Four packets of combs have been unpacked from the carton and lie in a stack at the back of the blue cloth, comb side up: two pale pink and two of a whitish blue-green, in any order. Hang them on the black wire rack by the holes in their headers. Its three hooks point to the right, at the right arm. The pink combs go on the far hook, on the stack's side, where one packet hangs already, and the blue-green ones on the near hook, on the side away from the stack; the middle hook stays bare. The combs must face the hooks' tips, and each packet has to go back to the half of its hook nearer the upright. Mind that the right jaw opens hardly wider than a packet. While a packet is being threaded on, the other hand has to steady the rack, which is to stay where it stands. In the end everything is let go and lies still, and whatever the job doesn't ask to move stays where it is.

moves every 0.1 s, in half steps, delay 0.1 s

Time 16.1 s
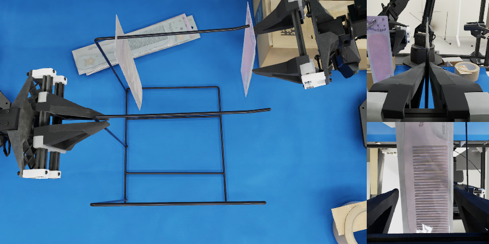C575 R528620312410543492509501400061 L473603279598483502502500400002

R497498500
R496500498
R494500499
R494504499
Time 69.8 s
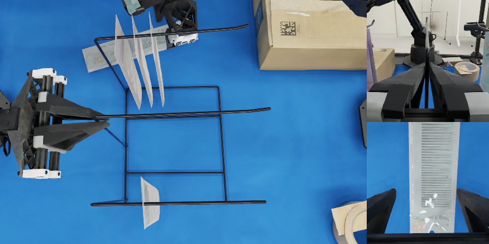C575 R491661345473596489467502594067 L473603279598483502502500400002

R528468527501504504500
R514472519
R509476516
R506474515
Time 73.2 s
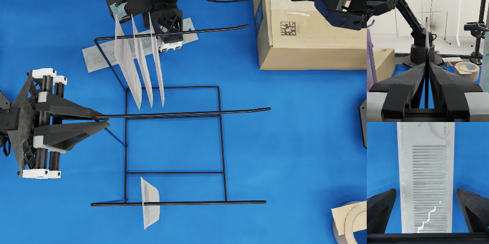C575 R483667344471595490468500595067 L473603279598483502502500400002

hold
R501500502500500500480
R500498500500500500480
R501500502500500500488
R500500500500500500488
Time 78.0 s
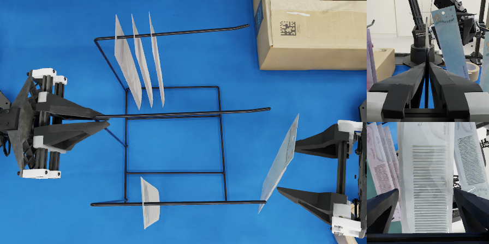C575 R535616262410542513476479405061 L473603279598483502502500400002

R478532437536460495490
R469522456528470497490
R478516477519484498490
R485512496512494499490
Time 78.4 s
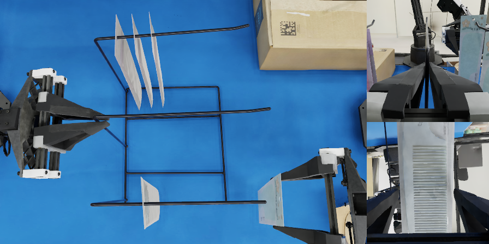C575 R533620251410543500498496400061 L473603279598483502502500400002

R493512500509498498490
R494510502507500500490
R494510505507500500490
R495512504507500500490
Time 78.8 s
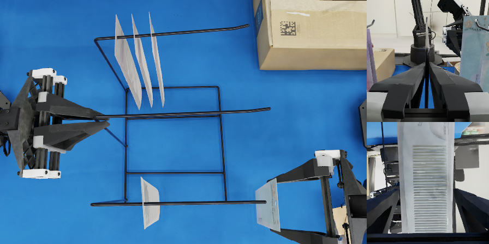C575 R532620251410543499500498400061 L473603279598483502502500400002

R497508502
R497504502
hold
hold
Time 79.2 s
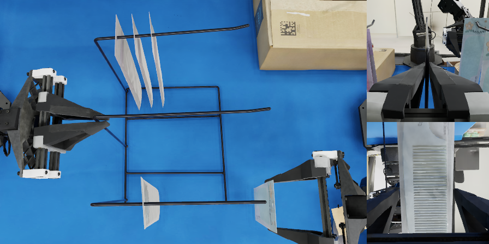C575 R531621251410543500500500400061 L473603279598483502502500400002

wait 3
R496498501
R493498500
R493498500
R493498500
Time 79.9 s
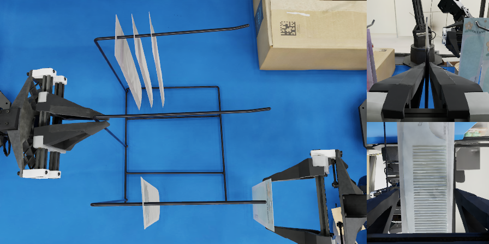C575 R530621251410543501499500400061 L473603279598483502502500400002

hold
hold
hold
hold
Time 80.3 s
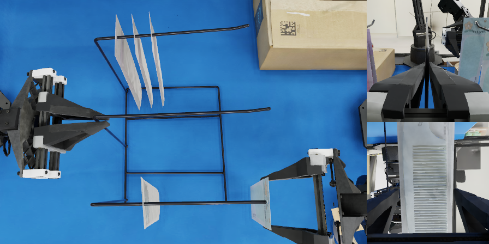C575 R530621251410543500500500400061 L473603279598483502502500400002

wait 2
R500500500
R500500503
R498500504
R497498502
R497498502
R496500501
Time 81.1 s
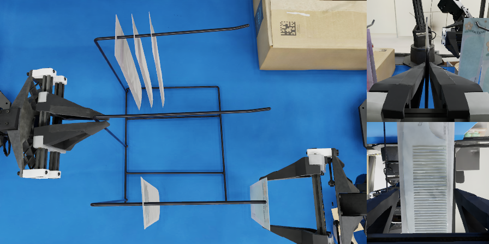C575 R529621252410543500500501400061 L473603279598483502502500400002

R494500502
R494500502
R494500502
R492500503
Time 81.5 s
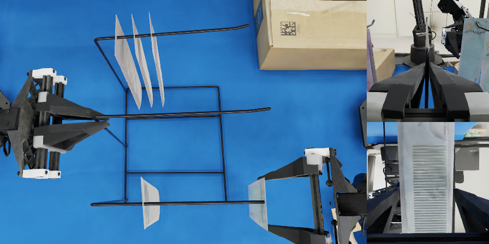C575 R529621252410543500500501400061 L473603279598483502502500400002

R492502503
R492502503
R496500501
hold
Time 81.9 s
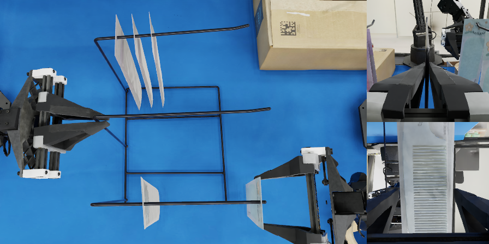C575 R527621252410543500501502400061 L473603279598483502502500400002

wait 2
R490502500
R482506499
R471506502
R466504501
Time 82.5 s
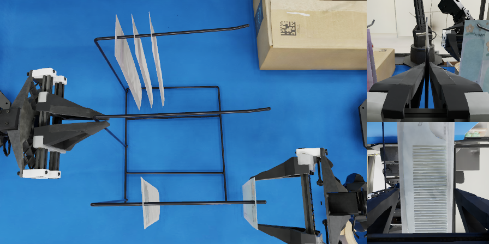C575 R525622252410543500500501400061 L473603279598483502502500400002

R456502501501500504490
R446496501500500507490
R434496502500500510490
R427496502500500513490
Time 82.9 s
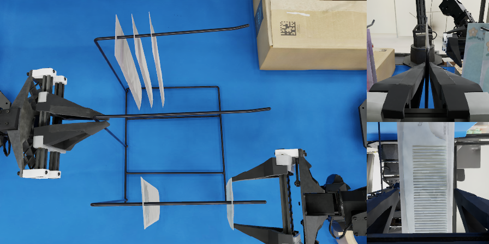C575 R517623252409541500500501400061 L473603279598483502502500400002

R424494502501500514490
R424494502502500516490
R426492501501500512490
R427492502500500507490
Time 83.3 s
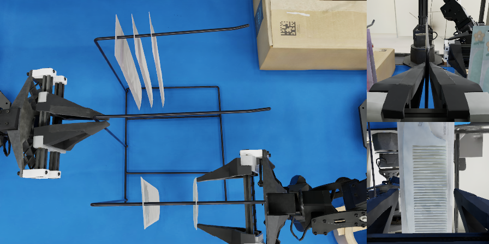C575 R504623252406534500500500400061 L473603279598483502502500400002

R441492504
R455492504
R476494501
R490494500
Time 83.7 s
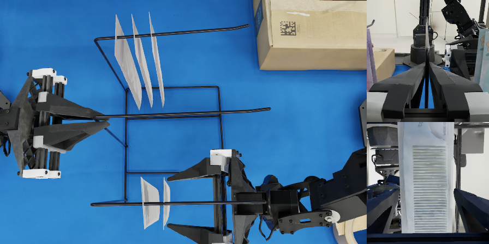C575 R494622252405532500500501400061 L473603279598483502502500400002

R497494502
R500494503
R501496502
R501496502
R501496502
R501496502
R501496502
R501496502
R500494503
R501496502
hold
R500496500
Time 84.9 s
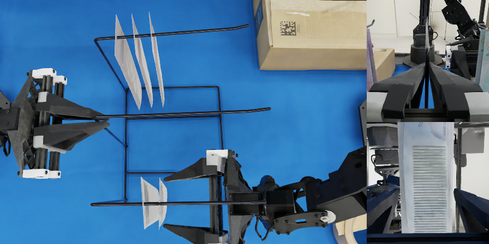C575 R493622252405532500500500400061 L473603279598483502502500400002

R500496500
R501496502
R501496502
hold
hold
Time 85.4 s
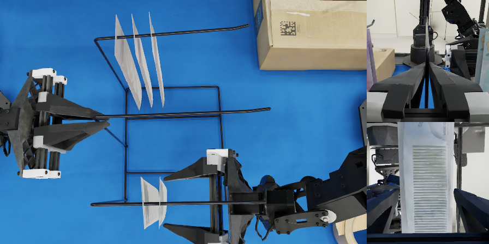C575 R493622252405532500500500400061 L473603279598483502502500400002

hold
hold
R500500500502500499514 L500500500503500500523
R500502500502500499508 L500500500500500500523
R500500500500500500506 L500500500500500500516
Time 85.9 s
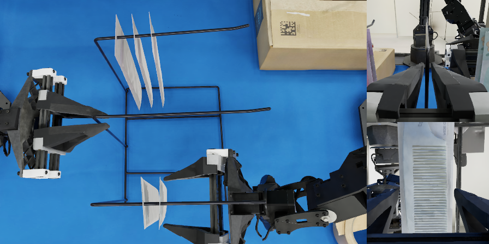C575 R493622252405532500500501400064 L473603279598483502502500400014

hold
hold
hold
hold
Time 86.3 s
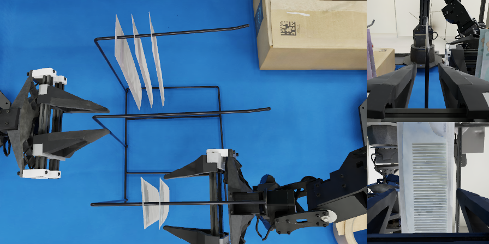C575 R493622252405532500500501400067 L473603279598483502502500400023

R517502500 L487500500500500500508
R534504499 L474500499500500500508
R563508498 L453502498501500502534
R584510492 L439504496501502502531
R599514488 L432504496501502502526
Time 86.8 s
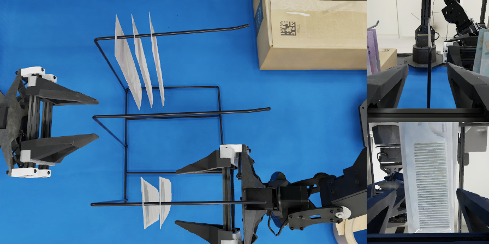C575 R499621254405531502499501400067 L468603280598482503503500400050

R603516490 L433506498501502502510
R600516493 L446508498501502502505
R595518494 L460508497
R576518495 L477508500
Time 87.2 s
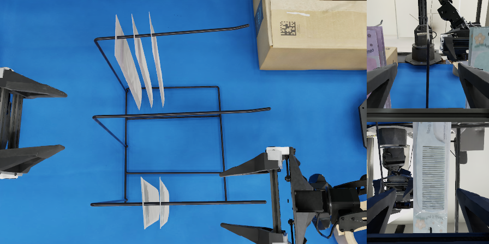C575 R516622253405530501499499400067 L458602279598482502502500400067

R559518496 L490508497
R533516498 L497508500
R518516497 L499508498
R509516498505498496500 L499508498
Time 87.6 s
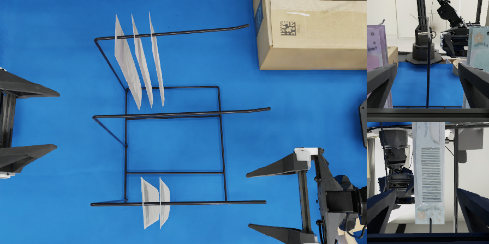C575 R525622253405530501499499400067 L456602280598482502502499400067

R505514496505498496500 L499508498
R505514494505498496500 L500506497
R505516494 L500506497
R504514495
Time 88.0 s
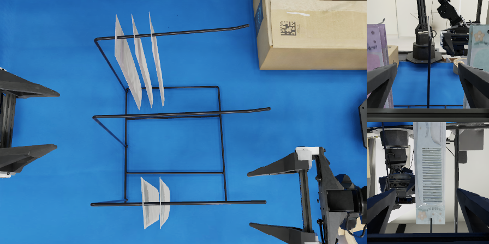C575 R525622253405530501499499400067 L456603280598482502502500400067

R502512496
R502508499
R501504502
hold
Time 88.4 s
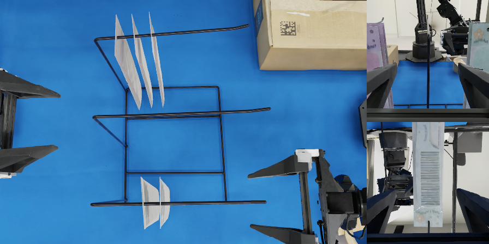C575 R525623252405531501500501400067 L456603279598483502502501400067

hold
hold
hold
hold
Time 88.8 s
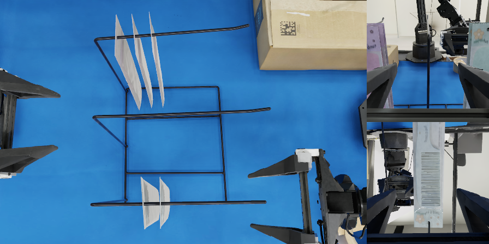C575 R525624252405532501499501400067 L456603279598483502502501400067

hold
hold
hold
hold
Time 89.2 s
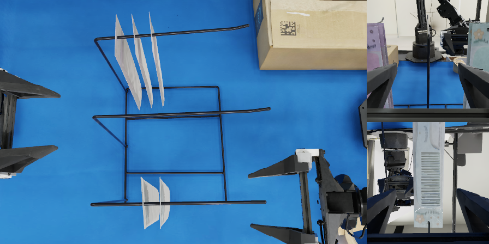C575 R525624252405532501499501400067 L456603279598483502502501400067

hold
hold
hold
hold
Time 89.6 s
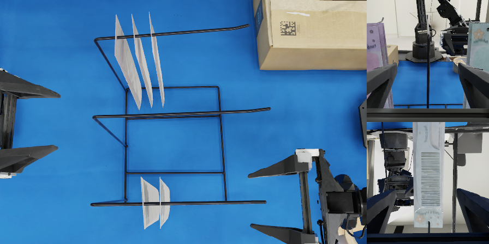C575 R525624252405532501499501400067 L456603279598483502502501400067

done
